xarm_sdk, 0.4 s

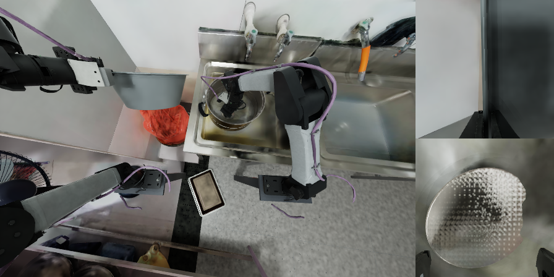R 392 -96 -84, 1 -1 -100, 77 -64 1, 71. L 326 346 250, 66 -33 -67, -71 0 -70, 5. Camera 43 17 542, 27 2 -96, 5 -100 -1
right.set_servo_cartesian([391.6, -95.8, -83.8, 179.4, 0.0, 50.3])
right.set_gripper_position(673)
left.set_servo_cartesian([326.0, 346.2, 249.8, -133.7, -13.5, -103.9])
left.set_gripper_position(43)

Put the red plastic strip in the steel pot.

right.set_servo_cartesian([374.9, -119.9, -25.7, 178.9, -0.1, 48.7])
right.set_gripper_position(677)
left.set_servo_cartesian([325.8, 346.2, 249.7, -133.7, -13.5, -104.0])
left.set_gripper_position(0)
